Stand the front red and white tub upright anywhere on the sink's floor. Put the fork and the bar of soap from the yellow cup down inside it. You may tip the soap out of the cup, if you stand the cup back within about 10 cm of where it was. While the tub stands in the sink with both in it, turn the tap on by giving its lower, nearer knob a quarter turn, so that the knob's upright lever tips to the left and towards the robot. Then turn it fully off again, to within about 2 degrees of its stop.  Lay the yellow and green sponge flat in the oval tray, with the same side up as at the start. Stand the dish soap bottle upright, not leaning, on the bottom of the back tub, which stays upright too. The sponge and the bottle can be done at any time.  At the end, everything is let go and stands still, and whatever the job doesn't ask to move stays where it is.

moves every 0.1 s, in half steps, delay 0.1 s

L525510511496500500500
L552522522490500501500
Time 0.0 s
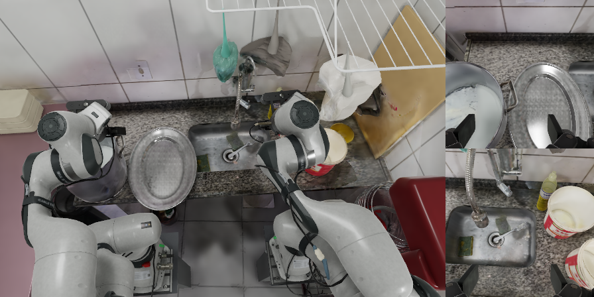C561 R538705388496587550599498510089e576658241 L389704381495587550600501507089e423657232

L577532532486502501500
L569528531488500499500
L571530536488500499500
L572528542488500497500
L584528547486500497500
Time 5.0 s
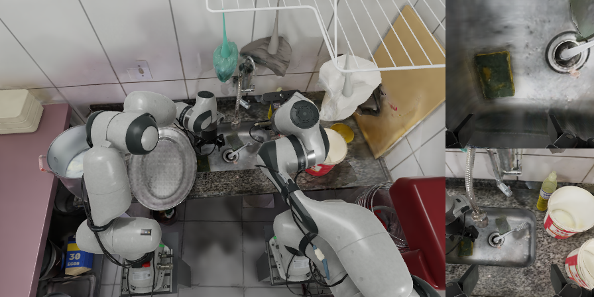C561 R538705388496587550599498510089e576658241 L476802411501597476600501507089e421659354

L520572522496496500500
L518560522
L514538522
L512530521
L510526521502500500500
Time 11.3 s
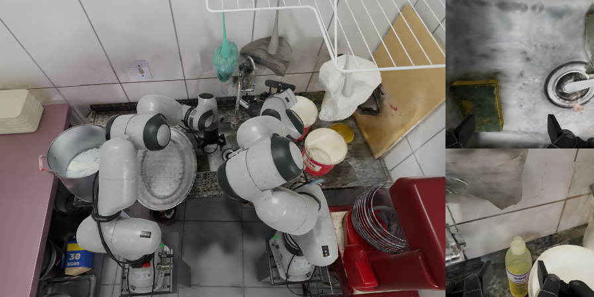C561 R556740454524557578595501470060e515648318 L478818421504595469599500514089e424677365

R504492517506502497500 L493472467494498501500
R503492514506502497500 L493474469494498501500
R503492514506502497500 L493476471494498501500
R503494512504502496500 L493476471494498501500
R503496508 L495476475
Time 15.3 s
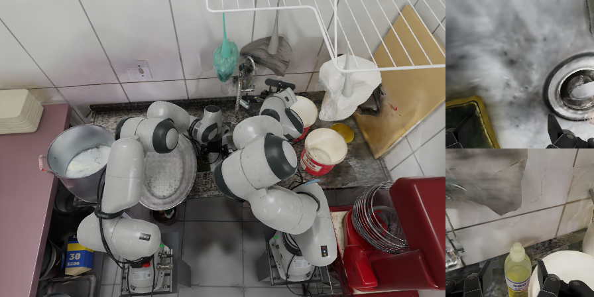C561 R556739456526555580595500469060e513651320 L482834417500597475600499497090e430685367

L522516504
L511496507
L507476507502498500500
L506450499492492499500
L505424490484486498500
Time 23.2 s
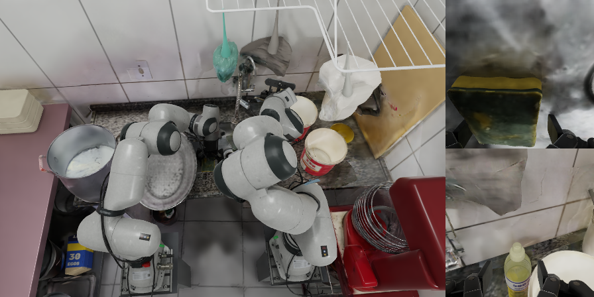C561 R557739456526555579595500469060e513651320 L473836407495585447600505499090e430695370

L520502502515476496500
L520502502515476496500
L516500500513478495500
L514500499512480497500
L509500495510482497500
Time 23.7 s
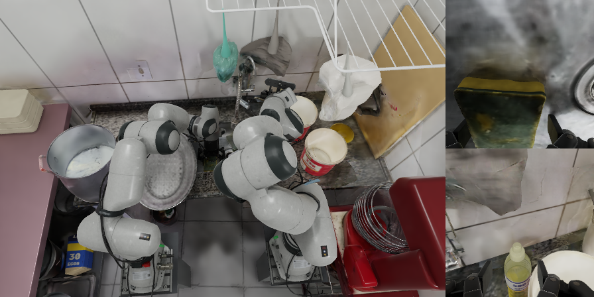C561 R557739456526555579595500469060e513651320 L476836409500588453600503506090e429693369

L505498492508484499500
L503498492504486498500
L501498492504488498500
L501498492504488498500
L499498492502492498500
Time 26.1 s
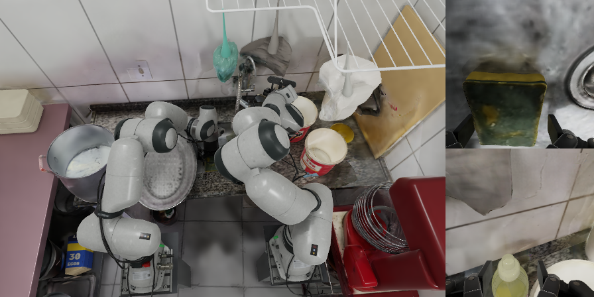C561 R563750468529556578594498467060e512659336 L477834409503591458600500507090e428687368

R488496519506494503500 L492502503504508500500
R488494517506496505460 L492504503504508500460
R490494517506496505460 L492502501502506500460
R492494515506496505460 L494502501502504500460
R497496510504498502460 L496500502502502500460
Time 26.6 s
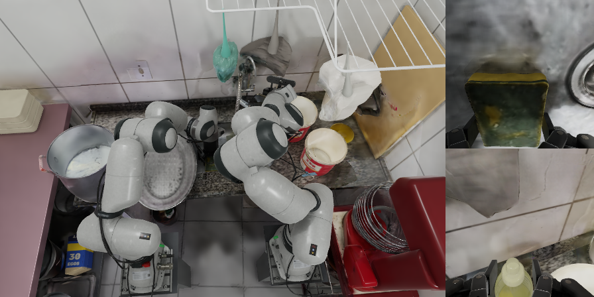C561 R561749470527554579595499468038e512660338 L476834409502591459600500504067e428687368

R499498506502500500461 L496502502500502500460
R500498502500500500471 L496502500500500500460
R498498500500500500471 L498502500500500502460
R498498500500500500471 L498502500500500502460
hold
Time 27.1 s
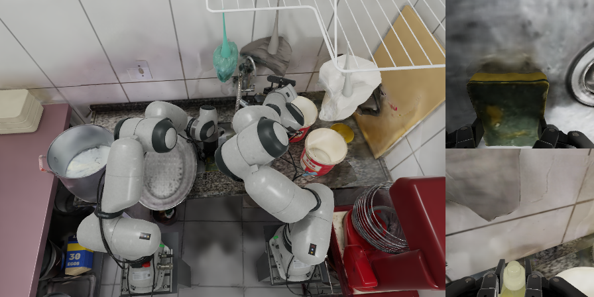C561 R561749471526554580595500469028e512660338 L475834410501591460600500503065e428685367

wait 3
R496480500 L502474502
R494460499 L504446502
R486442499 L510416503
R482430498 L514394499
R483436494 L519398494
R487452493 L521414488
R493466489 L520438484494496499490
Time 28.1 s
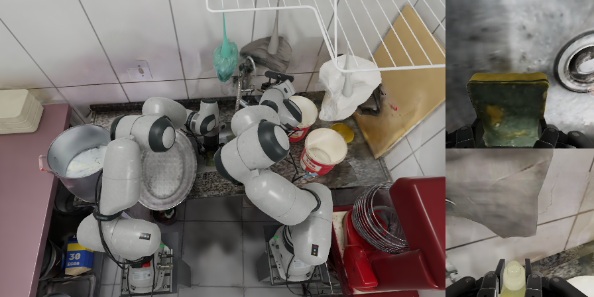C561 R557741472526552581595501469028e512658334 L476821413500592462600500500065e428679365

R499476490 L518456482494494499490
R503478490 L518468484494494499490
R503480490 L518470486494492499490
R503480490 L520470486494492499490
R501480490 L519468488494492499490
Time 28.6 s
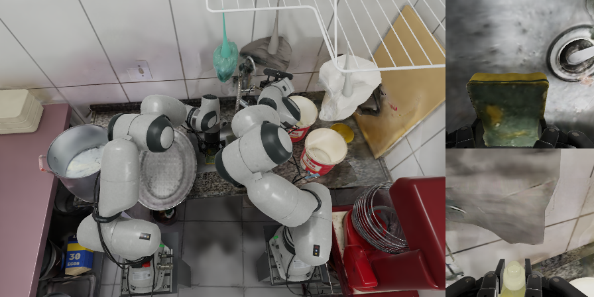C561 R556739472526552581595501469028e513656332 L478816412500592462600501500065e428675363

R501482490 L519468488494494499490
R503484490 L517472488494494499490
R505488490 L515478488494494499490
R507488491 L514482485494494497490
R509490491 L514486485494494497490
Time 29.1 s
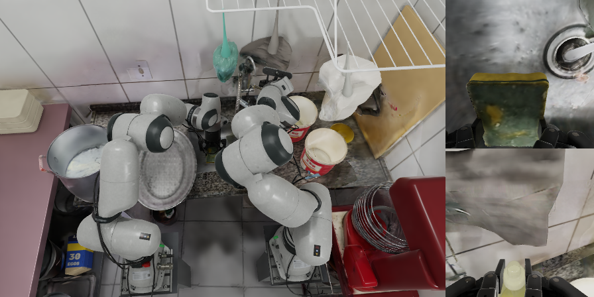C561 R555738472526552581595501468028e513655331 L478813412500592461600501500065e428673362

R507490491 L511488489494494499490
R503494492 L507490493496496500490
R501500492 L502494498
R501504494
R500506496
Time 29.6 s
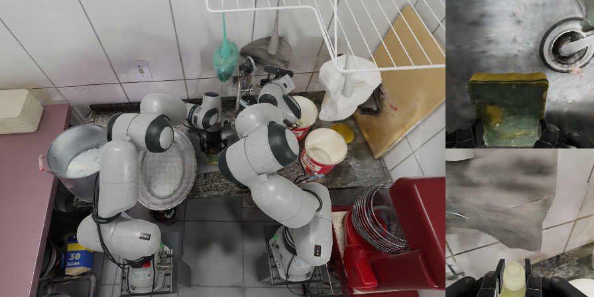C561 R556736471526554580595500469028e515652330 L480812411501591459600500503065e428673362

R500504498
hold
hold
hold
R502498504
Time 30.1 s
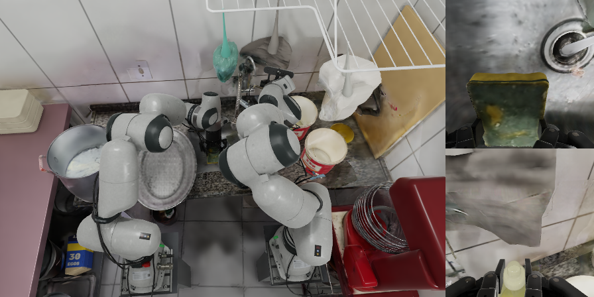C561 R556737470526555580595500469028e516651328 L480811411501591459600500503065e427672361

R502498504
R502498504
R502498504
R502498504
R502498504
R494472495508504505490 L498474496
R490446485511506511490 L497444492
R484428478512508515490 L491414487500504498490
R483426470512510517490 L484392482
R486438464508510517490 L472382475502508498490
R492446461504512515490 L461382468502510498490
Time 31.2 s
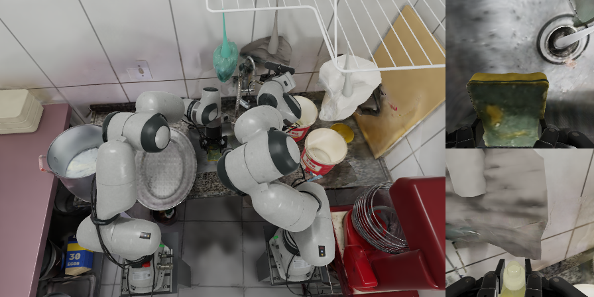C561 R554723469526549583594506467028e515650321 L480800410501591459600500503065e426666358

R498450460503512512490 L442394462502512500490
R500452460501512512490 L426406460502514500490
R505446456501514508490 L414434461502516500490
R507440454499516506490 L407458462502516500490
R509448457500516504490 L419478465502514500490
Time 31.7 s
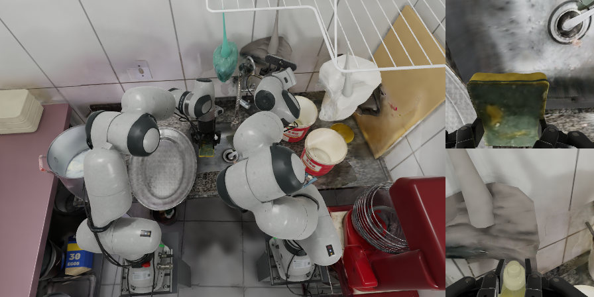C561 R553709464530546584592511461028e515647309 L469784406498591459600500496065e421654349

R525450452498518498490 L421490470502514500490
R542452448497522492490 L422494474502514500490
R554452445497524490490 L422496478504514500490
R574472444496526485490 L416498481506514501490
R588492445494526485490 L413498483506516501490
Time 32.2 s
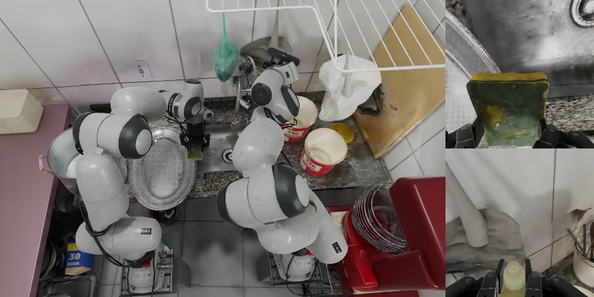C561 R557696457539544581587510452028e514647298 L456783401496590457600500491065e418649344

R598512446494526483490 L415500485508516501490
R600540450491526487490 L419502487508514501490
R599560456489526489490 L421502488508514499490
R599576460489526493490 L421504488508514499490
R576568470490522495490 L437502491508512499490
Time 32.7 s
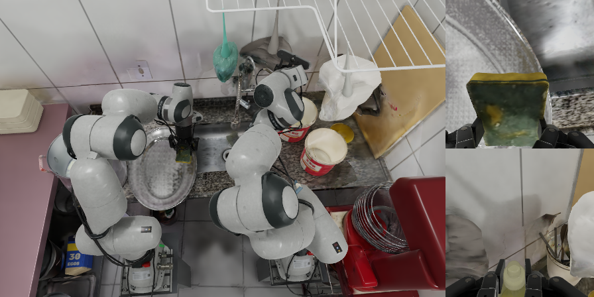C561 R572700451552544573581502441028e509651297 L443784398494590456599500485065e415646341

R565578475492520499490 L433504491510514501490
R557586478492520501490 L427506488510514501490
R552590481492518503490 L427506488508514501490
R550598481492518503490 L425510488508514499490
R548602483491518505490 L425516488508514499490
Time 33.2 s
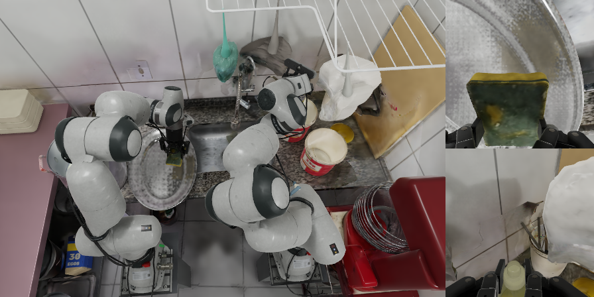C561 R580712448558548566575500434028e506654303 L432786395492590457598500481065e412645339

R544600485493516505490 L429518488508514499490
R540604486495514506490 L437524489508514499490
R537606488495512506490 L447528492508512499490
R535604488496512504490 L454528495508512499490
R529580489498508502490 L466522498506510499490
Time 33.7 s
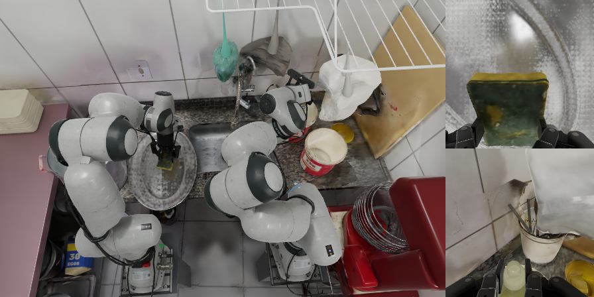C561 R585729447561553559570500429028e505656311 L422790392491590458597499477065e410644338

R523570490500506502490 L472524503506510499490
R519562492 L477528506506508501490
R515560492500506500490 L481530508506508501490
R515556492 L483532506506508499490
R515546494 L485530508506506499490
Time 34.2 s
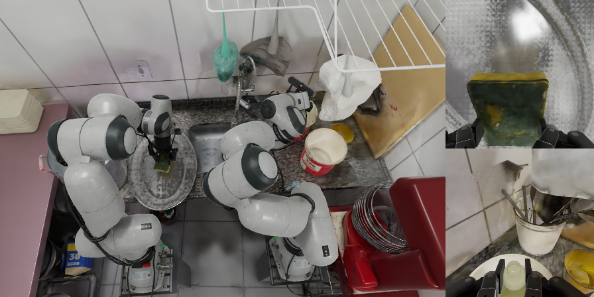C561 R587740446561555557568499427028e503660318 L419793391490590458597500475065e409645339

R513538495 L487528509506506499490
R513534495 L489524509506506499490
R513532495 L489522509504506498490
R511532495 L489522509504506500490
R511532495 L489524511506506501490
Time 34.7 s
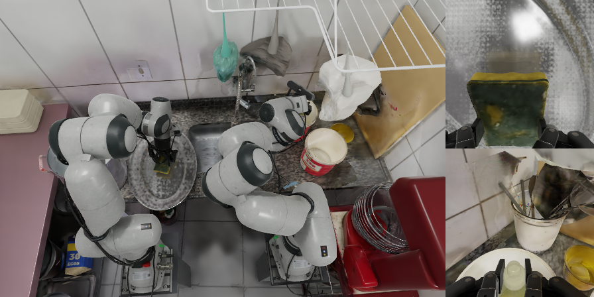C561 R588744446562554557568499427028e501662320 L419796390490590458597499475065e409646340

R511530495 L491522513506506501490
R511524495 L491520511506506499490
R511518495 L491516511506504501490
R509514495 L491512511506504501490
R508512497 L491510511506504501490
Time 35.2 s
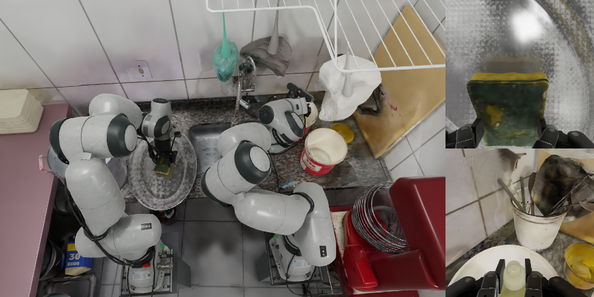C561 R588746446562554557568499427028e501664322 L418797390490590459597499474065e408646341

R506510497502502502531 L493510511506504501525
R506508497500502502531 L493510507504504500525
R504504496500500502531 L498508504502504500525
R500504496500500502523 L500504502500504500518
R499506494498500502515 L502500500500502500509
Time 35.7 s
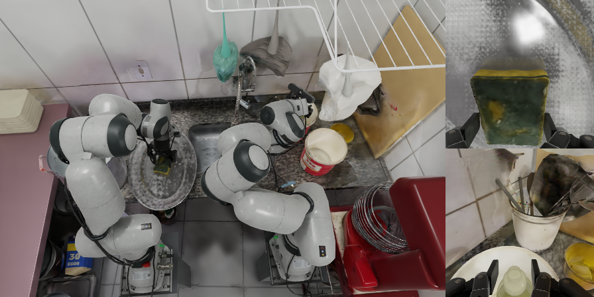C561 R589747446562553557567500426054e500665323 L417799392489591461596500473090e408647341

R497506494498500502506
R497506494
R496506496
R494506495
R494506497
R494504497
